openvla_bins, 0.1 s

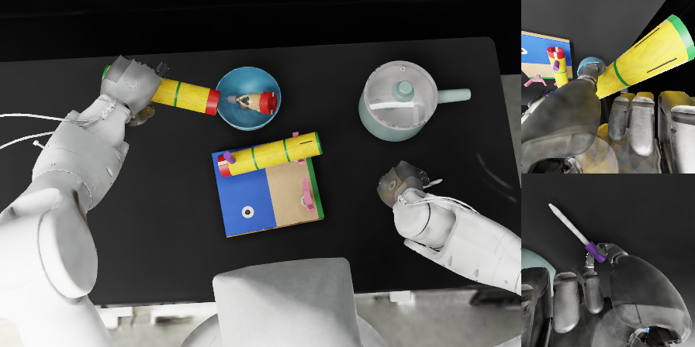R 315 46 1306, 44 7 89, 35 90 -25, 13, tips -50 -82 194, -48 -102 194, -30 -76 98, -10 -80 92, 9 -86 81. L -209 -162 1135, -2 -13 99, 22 -97 -12, 45, tips -49 69 195, -50 126 196, -25 80 96, -5 82 91, 13 87 82. Camera 1283, 0 -26 -96

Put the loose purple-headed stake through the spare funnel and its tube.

128 126 123 128 128 128 12 128 128 128 128 128 128 128 128 128 128 128 128 128 128 128 128 128 128 128 128 128 94 128 128 128 128 128 128 128 128 128 128 128 128 128 128 128
